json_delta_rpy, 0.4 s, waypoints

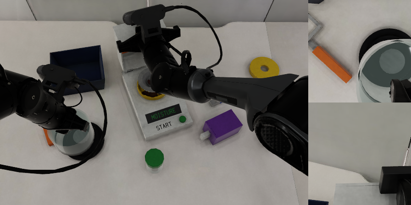R 504 49 202, 90 33 -27, 34 -94 0, 0. L 271 205 136, 22 -7 -97, -33 -95 0, 19. Camera 3 7 713, 49 1 -87, 1 -100 0

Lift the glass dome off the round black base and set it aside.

{"right": {"position": {"x": 27.9, "y": 10.4, "z": 0.0}, "rotation": {"roll": 0.5, "pitch": -1.8, "yaw": 0.7}}, "left": {"position": {"x": -20.5, "y": 39.7, "z": 20.0}, "rotation": {"roll": -0.5, "pitch": -1.0, "yaw": 4.3}, "grip": 0.13}}
